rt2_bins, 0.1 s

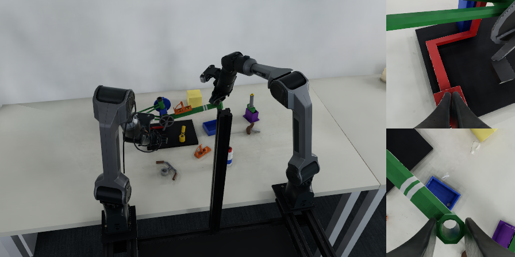R 403 -113 167, 31 9 -95, 69 -71 16, 26. L 345 171 48, 65 -23 -72, -33 -95 0, 0. Camera -688 184 1000, 74 -13 -66, -16 -99 2

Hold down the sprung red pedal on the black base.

0 128 128 128 129 128 129 255 128 128 128 128 128 128 255
